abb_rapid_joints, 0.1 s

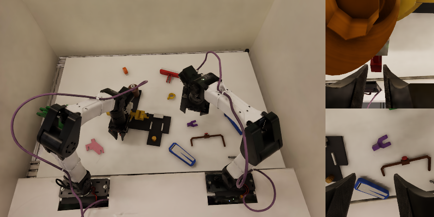R joints 29 91 77 -61 12 40, 281 -166 146, 32 -6 -94, -21 -98 0, 63. L joints -30 102 66 -58 1 -19, 215 168 48, -8 3 -100, -19 -98 -1, 25. Camera -169 -24 945, 51 -1 -86, -4 -100 -1
T_ROB_R: MoveAbsJ [29.2,90.8,76.7,-61.0,12.5,39.6], vmax, fine, tool0;
T_ROB_R: g_MoveTo 63.0;
T_ROB_L: MoveAbsJ [-30.1,102.1,65.6,-58.3,0.9,-19.0], vmax, fine, tool0;
T_ROB_L: g_MoveTo 25.2;

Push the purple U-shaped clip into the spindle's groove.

T_ROB_R: g_MoveTo 63.4;
T_ROB_L: MoveAbsJ [-29.8,101.5,67.1,-55.7,0.1,-18.8], vmax, fine, tool0;
